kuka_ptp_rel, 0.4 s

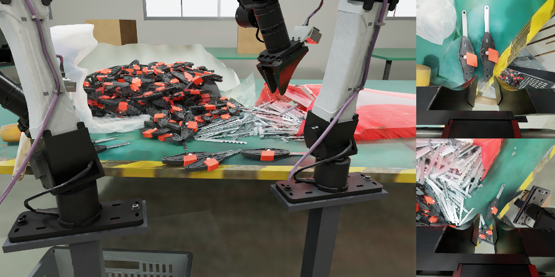R joints 13 81 73 -82 27 88, 234 -222 163, 10 -44 -89, -97 -26 2, 30. L joints 35 106 66 -61 41 104, 284 323 43, 26 -62 -74, -91 -41 2, 41. Camera -462 124 316, 91 -22 -36, -23 -97 0

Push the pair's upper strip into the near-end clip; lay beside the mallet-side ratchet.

R: GRIP(30.5)
L: PTP_REL {A1 -3.52, A2 -4.54, A3 10.03, A4 -11.52, A5 0.86, A6 -4.53}
L: GRIP(42.1)
